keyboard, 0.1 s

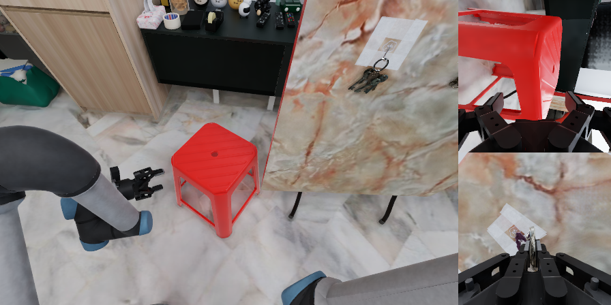R 607 302 345, 6 -17 98, 72 69 7, 7. L -257 729 359, 79 36 49, 26 -93 26, 85. Camera 750, 0 83 55, 100 0 0

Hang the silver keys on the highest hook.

R> d27 r6 s1 e1 l2 x7 L> d4 f5 w2 i1
